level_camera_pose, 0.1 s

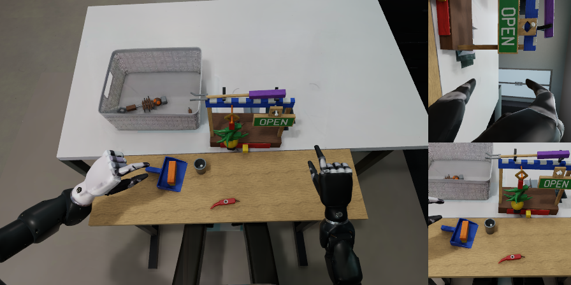R 235 681 299, -25 18 95, 0 -98 18, 64, tips 2 77 170, 3 155 186, -10 96 122, -27 101 119, -48 106 117. L -193 612 240, 89 32 31, 28 -94 17, 44, tips -5 95 166, -3 156 173, 7 109 114, 24 112 115, 42 111 114. Camera 862, -4 89 45, 100 4 0
R559670325475518595500402518064t500500500i500500500m500500500r500500500l500500500 L452653310589532531528406517044t500500500i500500500m500500500r500500500l500500500

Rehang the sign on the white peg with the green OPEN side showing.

R560670323475518595499402518070t500501500 L452653310589532532528405517048
